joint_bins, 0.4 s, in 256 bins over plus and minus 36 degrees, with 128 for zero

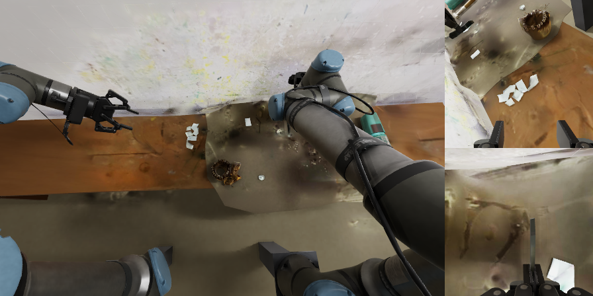R joints -83 -117 -100 -54 91 10, 614 -353 42, 0 0 -100, -6 -100 0, 5. L joints -62 -106 -99 -94 52 168, 546 259 181, -6 -73 -68, -78 46 -43, 55. Camera 240 -38 736, 33 -2 -95, -4 -100 1

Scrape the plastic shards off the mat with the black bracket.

88 118 142 124 127 84 0 128 128 128 128 128 128 164
